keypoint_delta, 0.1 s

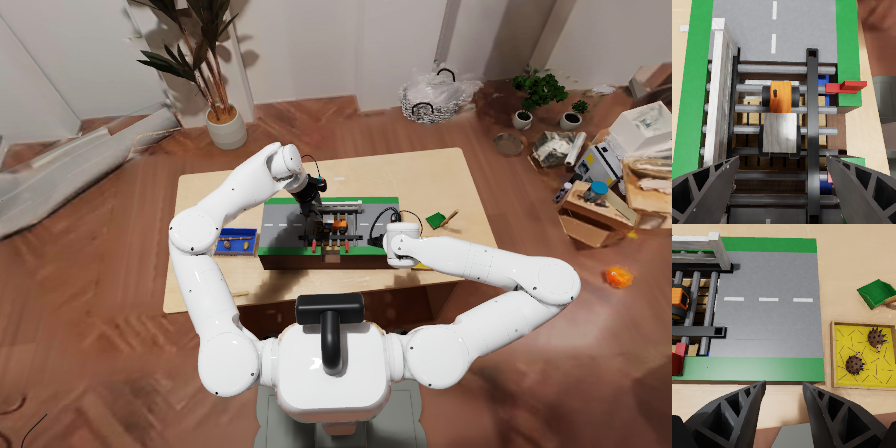R 139 1035 553, 1 87 50, 100 0 -1, 27. L -79 1044 679, 37 93 -1, 1 -1 -100, 55. Camera 1273, -2 86 52, 100 2 0

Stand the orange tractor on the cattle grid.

R500500500495500500504500500 L496473501503499497502498506
